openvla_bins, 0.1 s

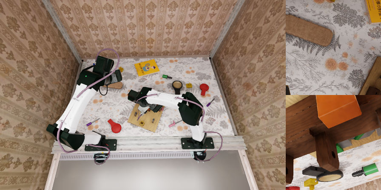R 71 39 950, 35 0 94, -69 -67 26, 92. L -181 -101 806, 4 -18 98, 97 -24 -8, 78. Camera 958, -3 -49 -87

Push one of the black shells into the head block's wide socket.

134 122 128 128 129 143 255 128 128 128 128 128 128 215
